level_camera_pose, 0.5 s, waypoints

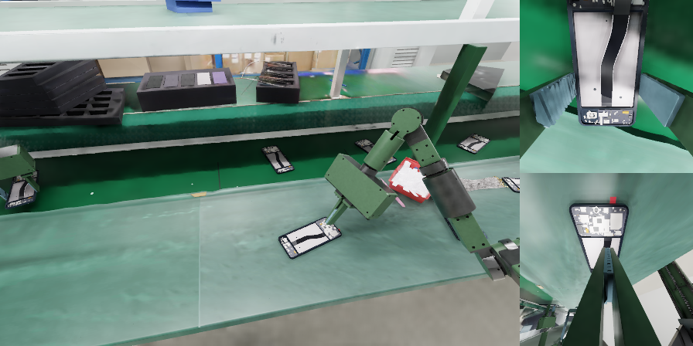R 185 504 395, -41 89 -20, 44 0 -90, 0. L -716 537 522, -9 98 15, 87 1 49, 70. Base. Camera 565, 0 66 75, 100 -1 0
R546626349459589480544500410000 L321634380491598515587501549070 B500500500

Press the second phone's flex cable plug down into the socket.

R546627348460589480544499410000 L349629376495598518597501523029
